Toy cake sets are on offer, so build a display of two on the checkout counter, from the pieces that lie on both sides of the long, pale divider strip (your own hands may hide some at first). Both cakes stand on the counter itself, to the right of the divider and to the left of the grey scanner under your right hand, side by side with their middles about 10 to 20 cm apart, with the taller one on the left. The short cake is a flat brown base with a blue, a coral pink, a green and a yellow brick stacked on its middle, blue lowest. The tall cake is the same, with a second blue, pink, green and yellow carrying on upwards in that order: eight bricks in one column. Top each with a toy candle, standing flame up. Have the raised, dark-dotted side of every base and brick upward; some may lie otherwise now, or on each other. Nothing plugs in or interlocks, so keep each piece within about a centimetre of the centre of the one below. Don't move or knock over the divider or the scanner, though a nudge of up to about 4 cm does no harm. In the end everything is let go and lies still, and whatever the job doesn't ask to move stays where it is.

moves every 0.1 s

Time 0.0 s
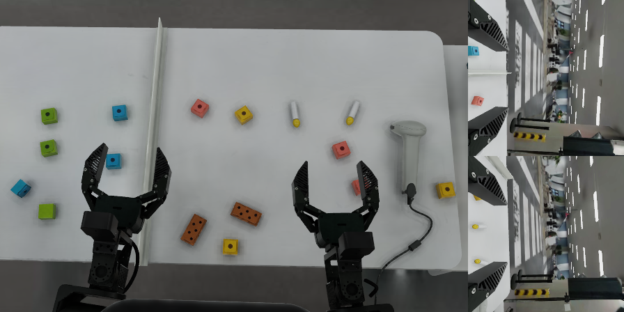C572 R549738332499503600600505501098e558701189 L455734340510503599599497490098e435704193

R497504497494500499462 L494503498497500500462
R494508495489500498462 L488505496494500501462
R490508491486499498466e524491490 L479507492491500501466e467492491
R489510490483499498481e532491494 L473509489488500501479e456489490
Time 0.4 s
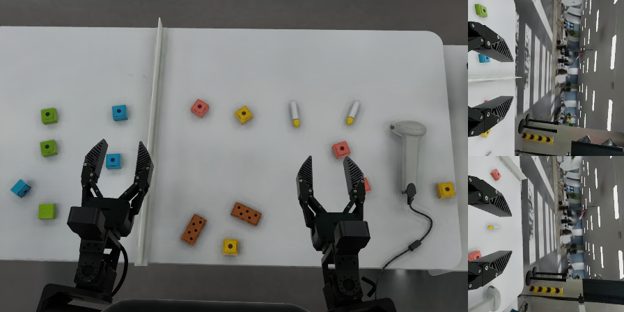C572 R547743330500521598600503499063e562699186 L448738338509515598600496491064e428702191

R485509490483497498495 L474509488486501503493
R485507490483497498500 L473508489486500502500
R489508490483498498500e518500510 L470508489487500502500e469488496
R489506492484499498500e518503517 L469509489487500502500e467488499
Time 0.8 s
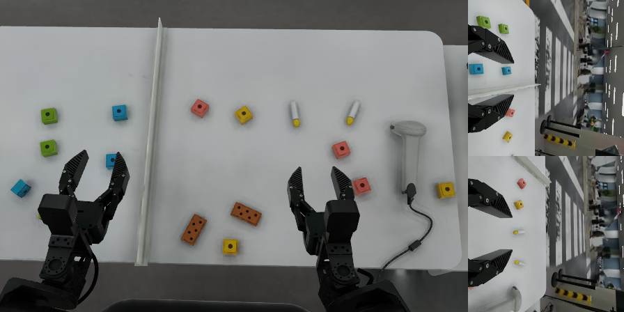C572 R542748325498547588600502501061e569698187 L437743333509536593600497491061e415698189

R489504496488498498500 L469509489487501503500
R490502498490498499500 L470508490487500502500
R494504497490499499500 L469508490487500502500
R494501499491500499500e503507520 L469507491487500502500
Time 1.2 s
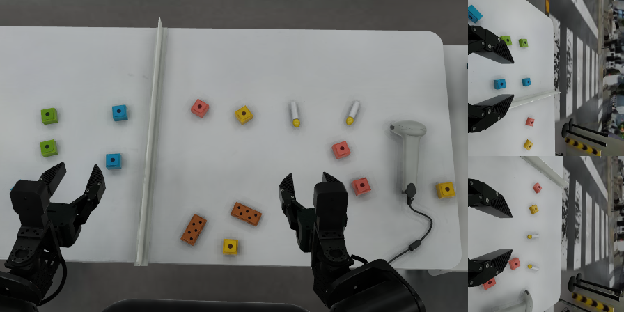C572 R538751322497562579600501503061e570701193 L425749328508555583600498491061e407695191

R495502498491500499500e504507522 L468506492487500502500
R495502499493498498500 L471505493489500502500
R498500501496499499500 L480501497494500502500
R497500501496500500500 L485502497494500501500
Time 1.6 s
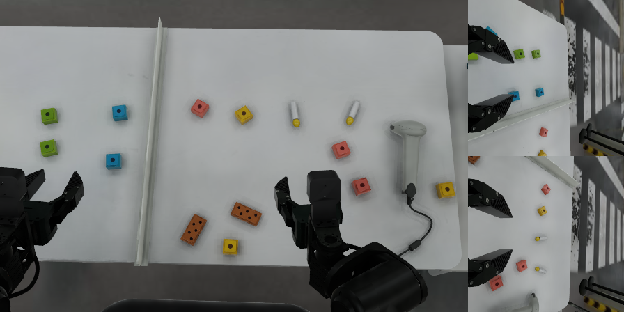C572 R537753321497570572600500505061e570703200 L416752325507567574600499492061e401694195

R498501500496500500500 L486505496493500501500
R498500501497500500500e506502512 L484502498495500501500
R499501500497500499500e509500512 L487502498496500501500
L490503498496500501500
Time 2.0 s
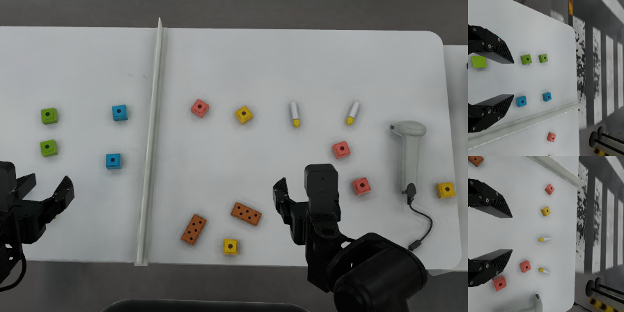C572 R536753321497573568600500504061e571704204 L411754323506572569600500491061e399694198

R499501500498499500500 L492502499497500500500
R499503498497500500500 L492501499497500500500
R500502500497501499500 L492502498497500501500
R498502499497500500500e505501511 L492502499497500501500
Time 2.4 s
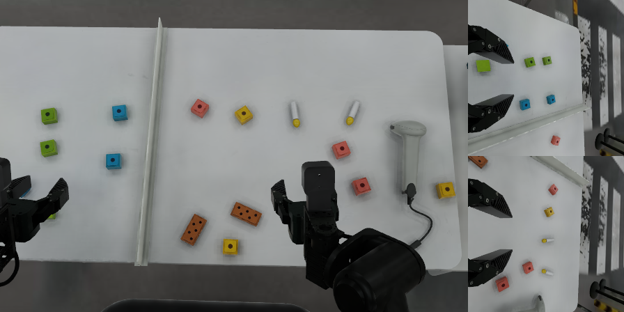C572 R535755320497576565600500505061e570705206 L408755322506576565600500491061e397693201

Re510499510 L494502499
R502500501 L496500500
R500500500
hold
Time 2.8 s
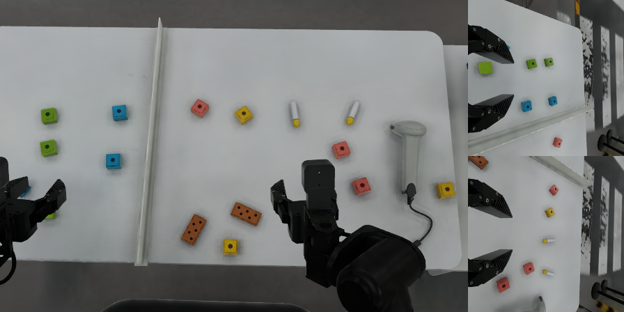C572 R535755320497576565600500505061e573704207 L407755322505576564600500491061e397693200

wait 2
R505504501500496500500 L498504497502499500495
R509509502500492500500 L496509493504498500495
R515511503500491499500 L495519483507496500500
R516511503501491499500 L494525477509496500500
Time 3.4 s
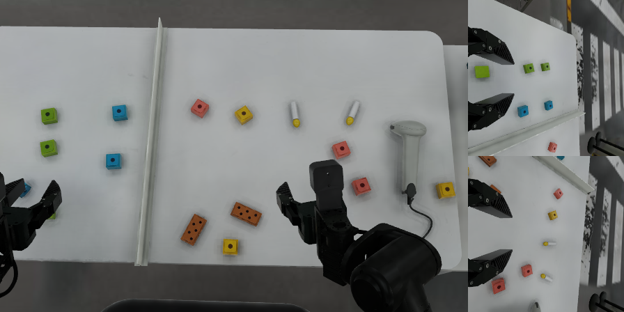C572 R538758321489576564599501516061e581701208 L404757320502569573600502495056e400691193

R515510502501491499500 L496532470509496499500
R512511499500493499500 L494529473508495499500
R508508499500496499500 L498522479504497499500
R506506499500496500500 L498516485504498499500
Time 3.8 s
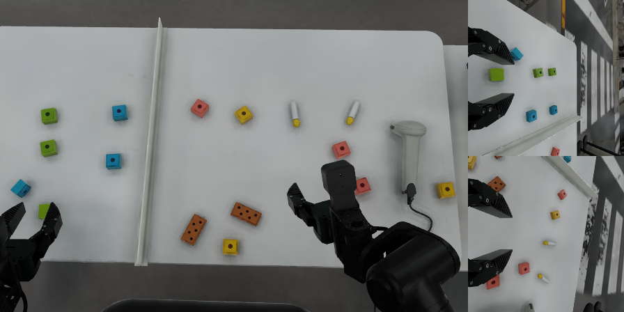C572 R542760321483575564597500525061e590697209 L401766312499560580600501500056e407689182

R504505499500496500500 L497514488505497499500
R506506499 L497517486504497499500
R503505498500498500500 L499513490504498500500
R503504498 L499510492
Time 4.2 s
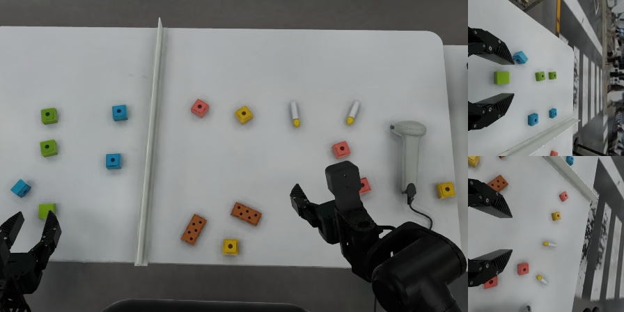C572 R543762322481575564596500529061e593695209 L399770309497554584600501503056e411690179

R504504498500498499500 L500508493502499499500e499498499
R502503499500497500500 L499506495e497498499
R503504499 L499509493502499500500
R504504499500498500500 L500507495
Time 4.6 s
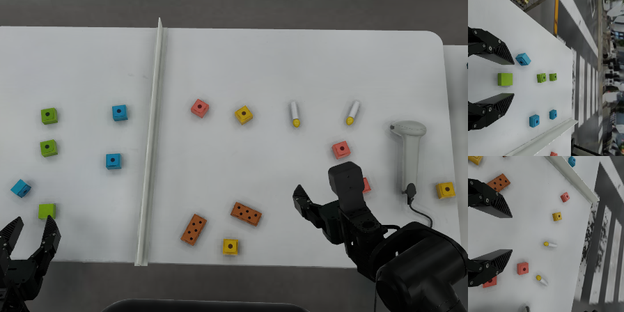C572 R544763322479574563595500532061e595694209 L398773307496551586600501505056e412689179

R503503499 L501508494501499499500
R502503499 L501503498
R500502499 L501502499e496499501
Le495499501
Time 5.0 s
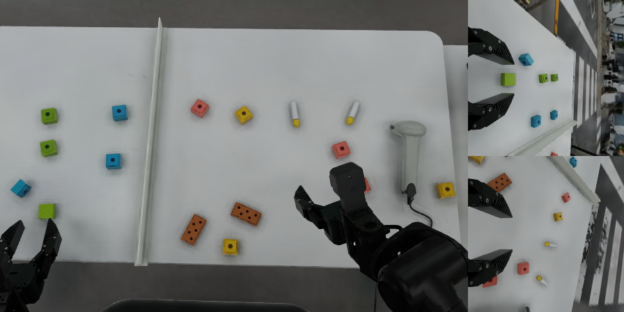C572 R545763321478574563595500532061e596693210 L398774306495550586600500505056e412690179

hold
L501501499
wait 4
L500504503
L500508506
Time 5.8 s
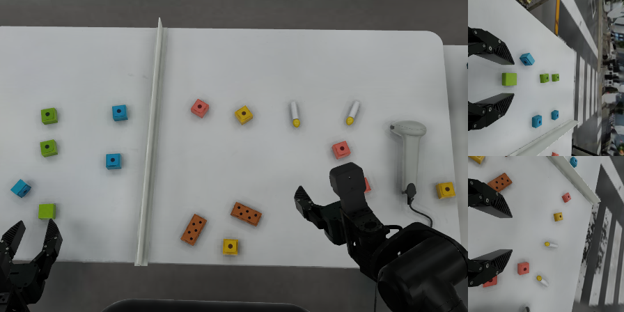C572 R545763321478574563595500532061e596693209 L398775306495551586600500506056e412690180

L500513511
L500516514501500501500
L501516515
L501515513e496510517
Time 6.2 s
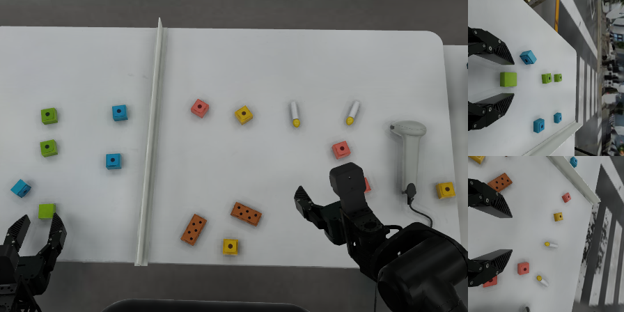C572 R545763321478574563595500532061e596693209 L398781311495550586600500506056e413695186

L500512511e495507515
L500510509
L500507507
L500504506
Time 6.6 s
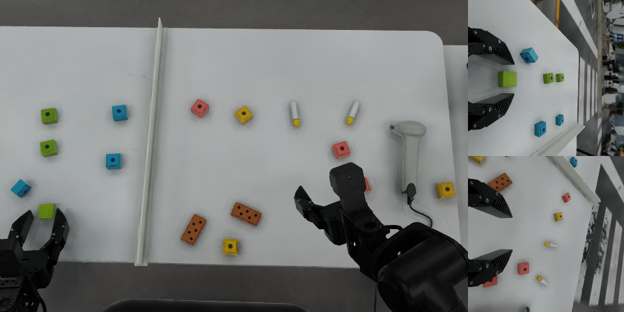C572 R545763321478574563595500532061e596693209 L398785314495550586600500506056e412697190

L501502503500500500463
L502500502500500500463
L501500501500500500471
L501499501500500500487
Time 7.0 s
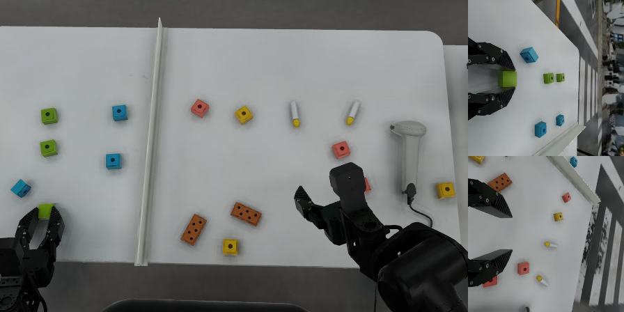C572 R545763321478574563595500532061e596693209 L398786314495550586600500506031e412697191

L501499501500500500488
L501499501501500500488
hold
L500495499
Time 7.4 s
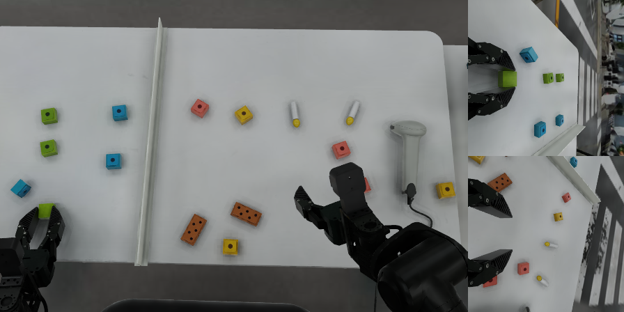C572 R545763321478574563595500532061e596693209 L398785314495550586600500506031e412697190

L501488498
L502478495498500497490e488486485
L503472493497499495490e485481482
L510467495496499493490
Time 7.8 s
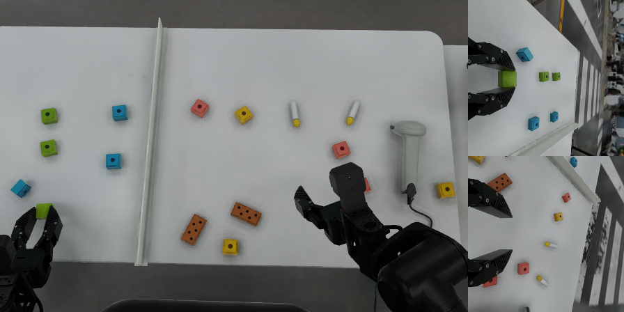C572 R545763321478574563595500532061e596693209 L400777312497554584600494508031e408692185

L516469494493499490490
L523472498493499490490
L527476500493499490490
L532484500493498489490
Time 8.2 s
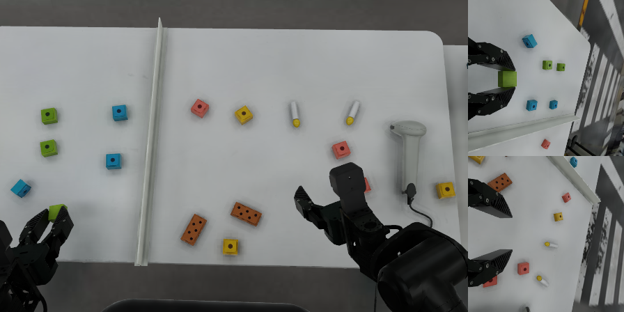C572 R545763321478574563595500532061e596693209 L411768309504564576597480512031e405688182

L531487501493497490490
L534491501492497490490
L534492502493497490490
L534494503493497490490
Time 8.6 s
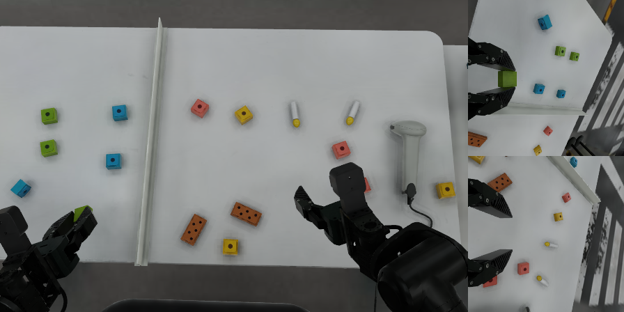C572 R545763321478574563595500532061e596693209 L425766308511573567593468520031e408692184

L534495502492496490490
L535495503492496490490
L536497502491496491490
L535498502491496491490
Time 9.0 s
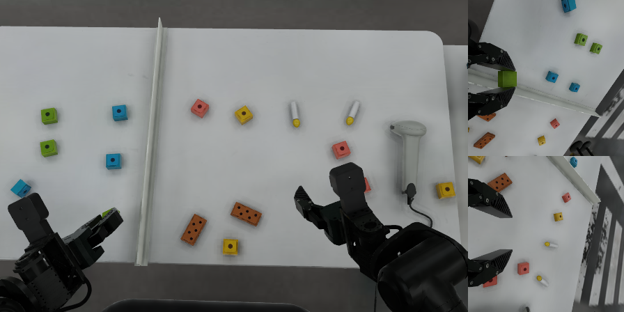C572 R545763321478574563595500532061e596693209 L440766306517581557586460531031e415698190

L536498503491496490490e508512518
L535499502491495491490e504510518
L535501500490495492490
L537501499490495492490
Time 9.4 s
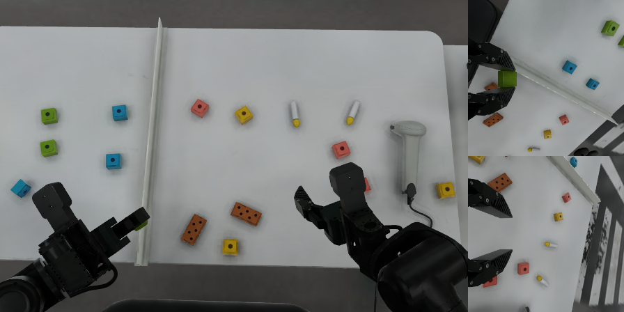C572 R545763321478574563595500532061e596693209 L454766305524586545579456543031e420703197

L537500501490495492490e506508518
L538499501489495492490e500507519
L537501499489496493490
L538500499489495493490
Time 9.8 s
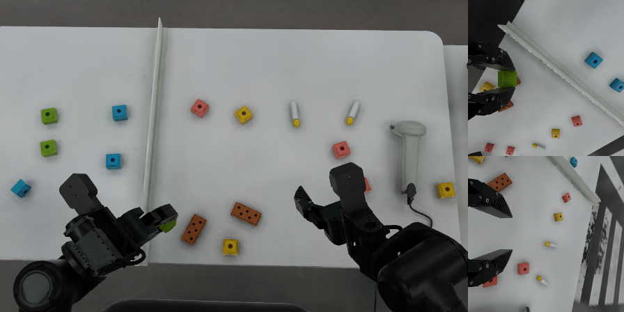C572 R545763321478574563595500532061e596693209 L469765304529590532570457556031e425707204

L538500499489494493490e509507518
L538499500489494493490e504505520
L536501497488496494490
L539501499488495494490
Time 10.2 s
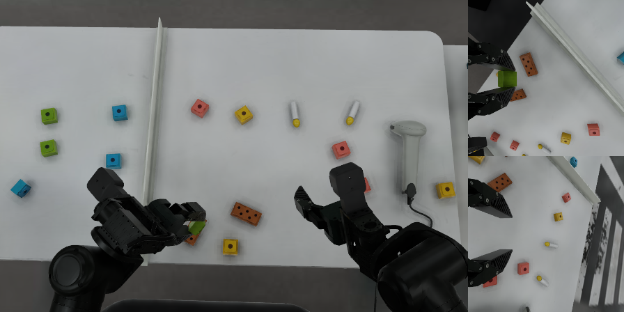C572 R545763321478574563595500532061e596693209 L484766302535592519562462569031e431709212

L538501500488494494490
L538502499488494495490e509503522
L537503499487494495490e503502524
L536506497487496497490
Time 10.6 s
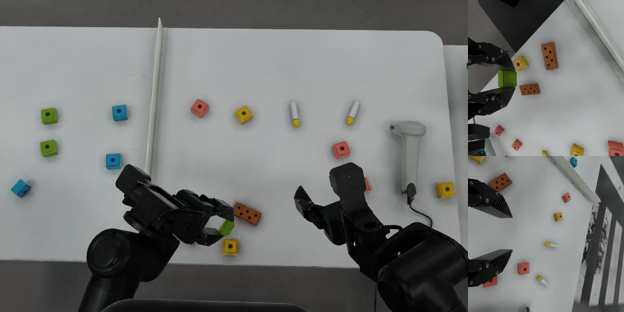C572 R545763321478574563595500532061e596693209 L499767301540592505553473580031e438711220

L537507498488495496490
L536510498488495496490e514500523
L531513498487495497490e503499527
L518509500492498500490
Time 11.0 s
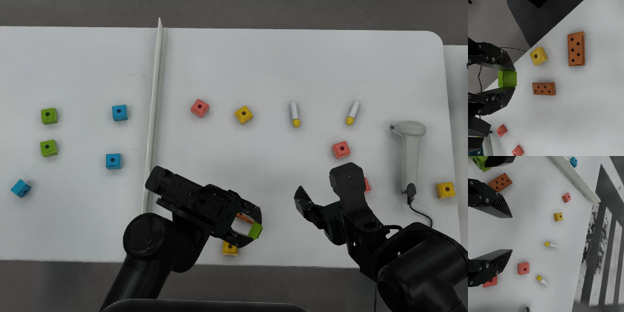C572 R545763321478574563595500532061e596693209 L512770300544590492546485587031e444711228

L514509500494498500490
L517510499493497499490e501498517
L516510499493497499490e499498518
L510509500495498500490
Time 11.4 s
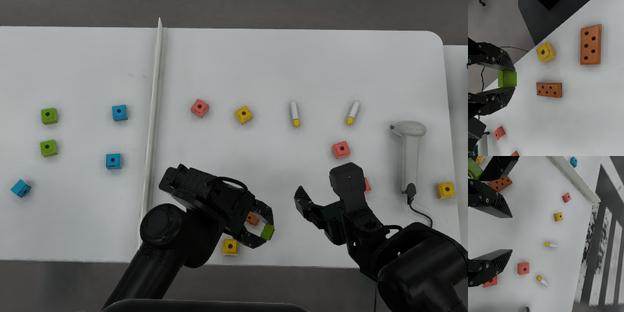C572 R545763321478574563595500532061e596693209 L518774299545588486543493590031e445710234

L505506500497499500490
L506505500497499500490e493498512
L507505500497498500490e490498515
L503507500498499501490
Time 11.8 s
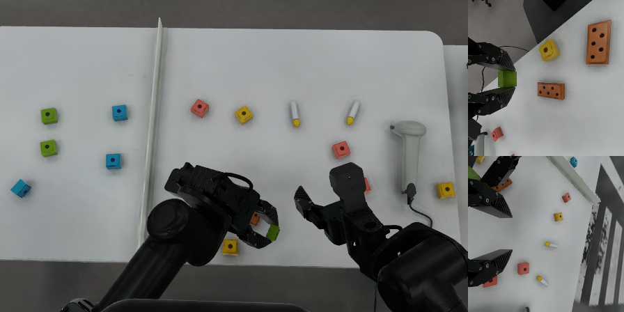C572 R545763321478574563595500532061e596693209 L521775299546587483541496591031e443709239

L504506499497499500490
L504506500497499500490
L506505501497499500490e492497515
L504504501e487497516
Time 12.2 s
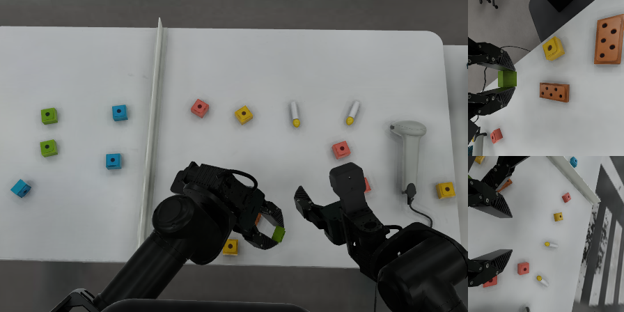C572 R545763321478574563595500532061e596693209 L524777298547586480540500592031e443709242

L497504501
L498502500
hold
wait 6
L500505500
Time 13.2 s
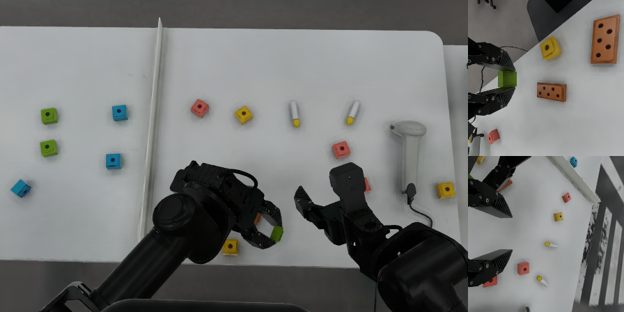C572 R545763321478574563595500532061e596693209 L523778299546587480540500592031e441708244

L500509499
L500512498
L501512499e490497511
L501511499e487496514
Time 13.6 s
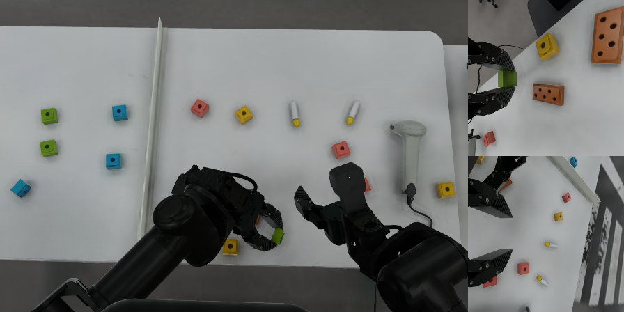C572 R545763321478574563595500532061e596693209 L524783298547586480539500592031e440708246

L497510501
L500507500
L500505499
L501502500e492497508
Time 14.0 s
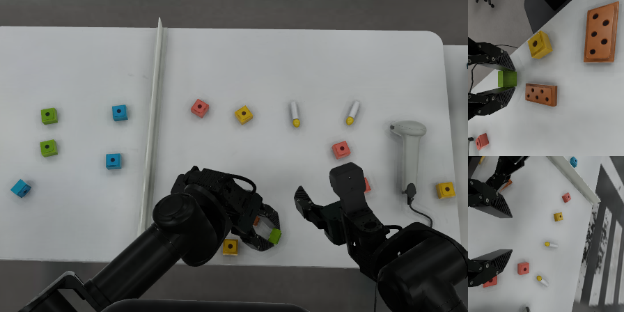C572 R545763321478574563595500532061e596693209 L523785298546587480540500592031e438707248

L502500499e492497508
L499500501501500501521
L502498500500500500521
L501499500500500499518
